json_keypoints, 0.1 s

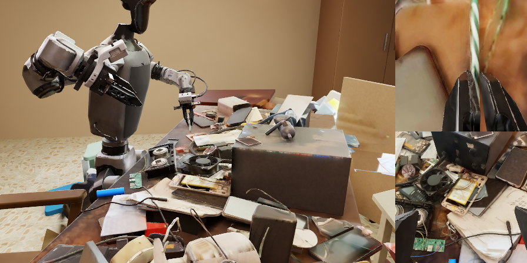R 168 -343 256, 70 43 -57, 49 -87 -5, 80. L 140 237 12, 24 -43 -87, -96 -25 -14, 7. Camera 480 -1065 443, -22 92 -33, 97 23 0
{"right": {"points": [84.0, -394.0, 324.1, 143.8, -299.4, 258.0, 192.5, -386.4, 253.1]}, "left": {"points": [111.0, 288.7, 116.6, 126.7, 233.6, 10.3, 152.7, 240.4, 14.1]}}

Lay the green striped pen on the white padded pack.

{"right": {"points": [84.0, -393.9, 324.1, 143.8, -299.4, 258.1, 192.6, -386.3, 253.1]}, "left": {"points": [110.1, 287.9, 133.8, 128.8, 233.8, 27.8, 147.9, 238.8, 30.5]}}
